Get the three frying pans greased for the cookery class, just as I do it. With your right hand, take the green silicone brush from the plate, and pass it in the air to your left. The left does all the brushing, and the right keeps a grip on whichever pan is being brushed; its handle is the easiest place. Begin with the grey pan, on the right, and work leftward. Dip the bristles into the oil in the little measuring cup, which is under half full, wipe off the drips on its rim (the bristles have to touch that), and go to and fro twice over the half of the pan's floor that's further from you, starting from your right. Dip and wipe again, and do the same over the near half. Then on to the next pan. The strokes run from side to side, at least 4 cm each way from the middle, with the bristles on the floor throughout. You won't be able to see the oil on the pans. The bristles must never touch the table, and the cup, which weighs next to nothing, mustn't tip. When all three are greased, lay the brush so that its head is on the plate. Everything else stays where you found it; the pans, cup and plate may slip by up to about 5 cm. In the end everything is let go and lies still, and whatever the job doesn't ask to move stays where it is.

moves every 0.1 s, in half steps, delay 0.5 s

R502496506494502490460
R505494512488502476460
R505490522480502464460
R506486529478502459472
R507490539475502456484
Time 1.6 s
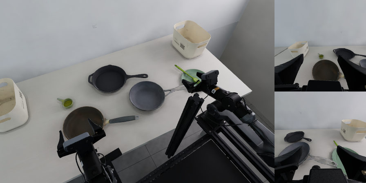C552 R566668404445526580584510554100 L441648326449507586586510550100

R508494543475500456495
R509500547473500457500
R509504550471498457500
R509510556468496459500
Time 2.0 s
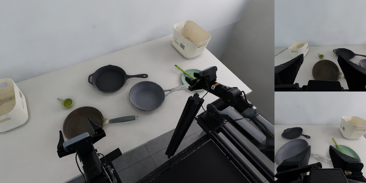C552 R566667406451542576585504552043 L441648326449507586586510550100

R511514559466496461500
R514524562467494462500
R515530564466494463500
R519538565464492465500
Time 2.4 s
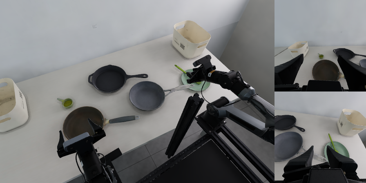C552 R567667413464564568585492553039 L441648326449507586586510550100

R522544565461492465500
R525552563461492467500
R528556560461492470500
R533560556462492472500
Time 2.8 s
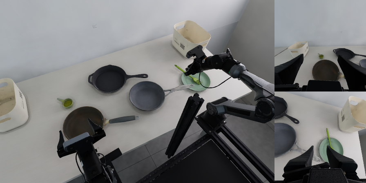C552 R568670423477582553581486557039 L441648326449507586586510550100

R534562552462492475500
R535564544465492478500
R534562537467492481500
R528546523475494487500
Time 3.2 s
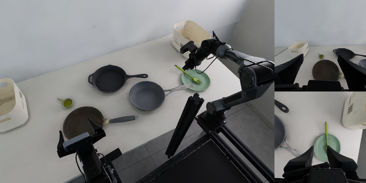C552 R571678433491594532576486563039 L441648326449507586586510550100

R526538517480494489500
R522532513482496492500
R520530511483496493500
R519526510486496493500
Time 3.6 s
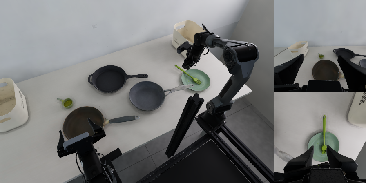C552 R576689441502599512572490569039 L441648326449507586586510550100

R518522508488496495500
R515516505490498495500
R514514504490498495500
R514514504490498495500
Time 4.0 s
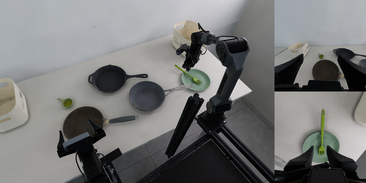C552 R578695444506600503570494571039 L441648326449507586586510550100

R514514504490498495500
R515514503492498497500
R513508502495498497500
R510504499
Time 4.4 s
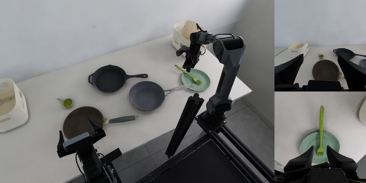C552 R580699446508600497569497572039 L441648326449507586586510550100

R507500499
R507500499
R507500499
R507500499
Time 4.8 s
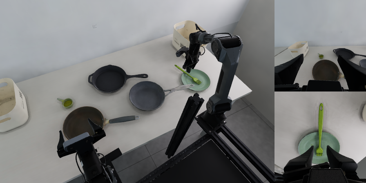C552 R581700446509599494569498573039 L441648326449507586586510550100

R507500499
R504500499
hold
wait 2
R502528496496502498500
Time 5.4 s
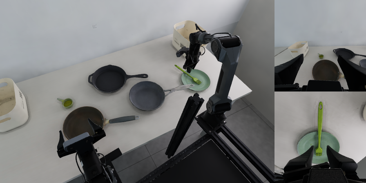C552 R581700446510599494568498573039 L441648326449507586586510550100

R505558493492502497500
R506568492492502497500
R506566492496502498500
R503546495
R503534497
R502520499
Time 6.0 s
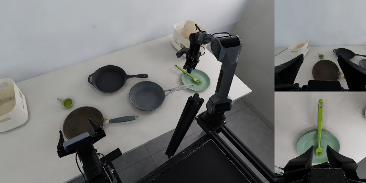C552 R582704445511599490568500573039 L441648326449507586586510550100

R502512499
R502506499500504500462
R499504498500504500462
R499504498500502500476
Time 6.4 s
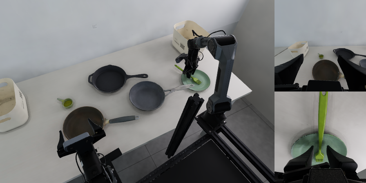C552 R583712444512599488568501573039 L441648326449507586586510550100

R499502498500502500493
R499502498500500500493
R500502497500500500493
hold
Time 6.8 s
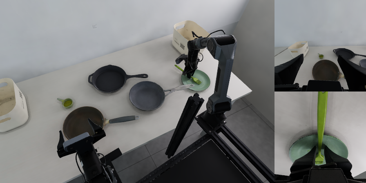C552 R583713444512599488569501573008 L441648326449507586586510550100

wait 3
R500474500503500500493
R498446501507500502493
R487420503512494505493 L503500503501502492460
R476404502515490508493 L505502506503504485460
R467402499515486511493 L508502509503504476460
R470426496511488509493 L505500509503504479473
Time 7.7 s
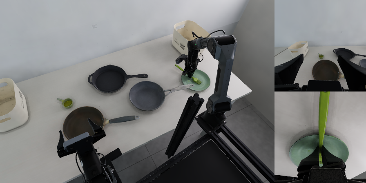C552 R583713444512599489569500572008 L441648326449507586586510550100

R452442494508480512493 L510500515504506470486
R434448494510474515493 L514500519506508461500
R416450491511466519493 L520500523507508449500
R409454489511462519493 L524500524508508445500
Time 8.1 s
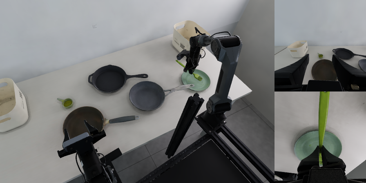C552 R581700445509600497567496574008 L441648327450509586587504549050

R406460486511462519493 L527500525505508445500
R406460483513462521493 L528500526505510445500
R405458482514462522493 L529500528504510444500
R406456480514462522493 L532498528503508445500
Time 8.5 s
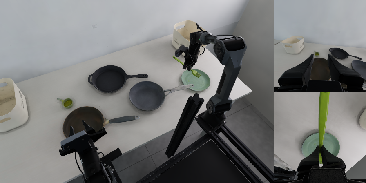C552 R572694443502600502557497582008 L443649329456516588587486546041

R407456478514462522493 L532498528503508445500
R408454473514462522493 L535496528501508446500
R411452471514462522493 L538494528500508445500
R412452468514462522493 L539492527500508445500
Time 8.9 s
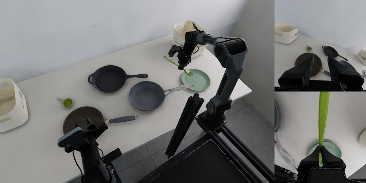C552 R560690440493600505542498591008 L447649333465524590583463542041

R413450464515462524493 L542492527499508443500
R414450461515462524493 L542492527499508443500
R417446458515462524493 L543490529497508444500
R418446457515464524493 L545488527495508446500
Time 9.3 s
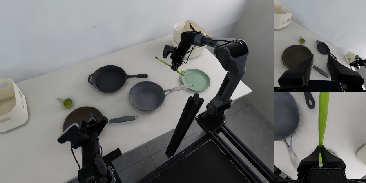C552 R547686436481598508523496597008 L452649337476532592570440539041

R423444453515464524493 L545484527495508446500
R424444449515464524493 L546482526495508446500
R427442446517464525493 L548482528493508446500
R428440444517464525493 L549480526493508446500
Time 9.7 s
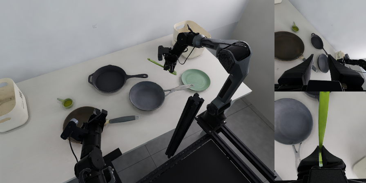C552 R533680429468594509501491600008 L459648341492538592548421537041

R431440441517464525493 L549478526493508446500
R434438438515466527493 L549478526493508446500
R438438437515466527493 L551474525491510447500
R441436435515466527493 L551472525490510445500
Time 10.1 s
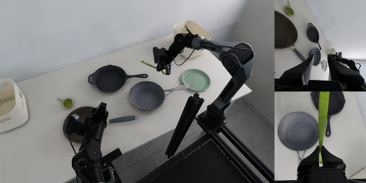C552 R523674421457590507484484597008 L466646345506541591526411538041

R444436432515466527493 L552468524488510447500
R447434429515468527493 L552468524488510447500
R451432428514468528493 L552466524488510447500
R454432429514468528493 L552464524488510447500
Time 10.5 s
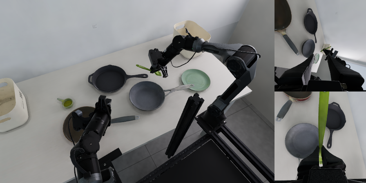C552 R514669413447585505470476593008 L472643348519541589504409541041

R459432425514468528493 L551462522487512448500
R463434426514470528493 L548462522487512451500
R473444447511478522493 L537472515490510464500
R479448455509482519493 L530476514491508468500
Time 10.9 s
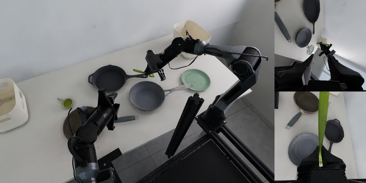C552 R507662402437578500458466584008 L479638352534539586481414546041

R482452458507484518493 L529476512492508470500
R483452459506484519493 L527476513491508471500
R484454461506486519493 L528478511493508474500
R488460471505490515493 L519484507494506481500
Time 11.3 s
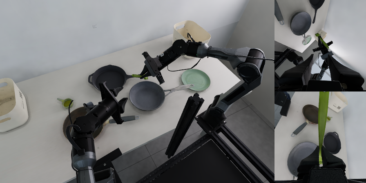C552 R501655391430571493449456574008 L486633355547534582463424553041

R487456466506488516493 L525476510492508475500
R487452458506484519493 L532468515490510467500
R488456465506486516493 L529474512491510471500
R492464478503492513493 L519482507494508481500
